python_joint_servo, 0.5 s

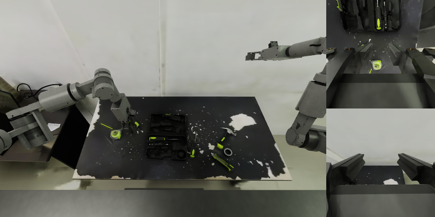R joints 131 -76 -62 -108 10 104 -5, 740 -440 461, 74 1 -67, 1 -100 -1, 73. L joints 41 79 -37 -84 -51 92 22, 528 172 196, -1 -14 -99, -100 8 0, 36. Torso joints 77. Base. Camera 107 0 919, 59 0 -81, 0 -100 0
right.servo_j([2.284, -1.323, -1.079, -1.885, 0.174, 1.823, -0.095])
right.gripper.move(0.073)
left.servo_j([0.707, 1.381, -0.645, -1.473, -0.898, 1.599, 0.391])
left.gripper.move(0.036)
torso.move(0.077)
base.move(0.000, 0.000, 0.000)

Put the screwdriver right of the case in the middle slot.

left.servo_j([0.716, 1.272, -0.711, -1.601, -0.953, 1.677, 0.391])
left.gripper.move(0.037)
base.move(0.000, 0.000, 0.001)
